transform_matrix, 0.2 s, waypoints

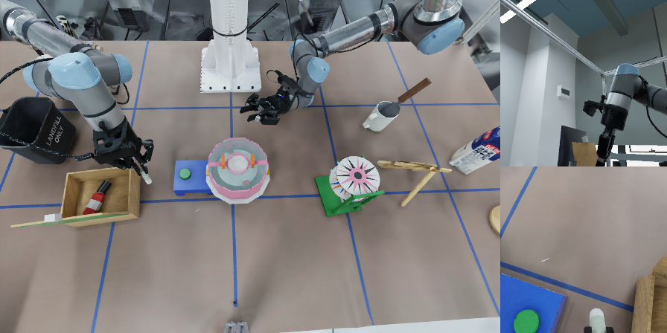R 554 -269 170, 30 13 -95, 31 -95 -3, 16. L 386 46 199, 52 -77 37, -83 -56 2, 36. Camera 852 -1 823, -41 6 -91, 6 100 4
right matrix: 0.903 0.309 0.298 0.554 0.282 -0.950 0.130 -0.269 0.324 -0.033 -0.946 0.170; gripper: 0.016
left matrix: -0.194 -0.832 0.520 0.386 0.317 -0.555 -0.769 0.046 0.928 0.016 0.372 0.199; gripper: 0.036

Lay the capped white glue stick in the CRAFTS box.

right matrix: 0.883 0.330 0.334 0.557 0.298 -0.943 0.146 -0.292 0.363 -0.029 -0.931 0.174; gripper: 0.000
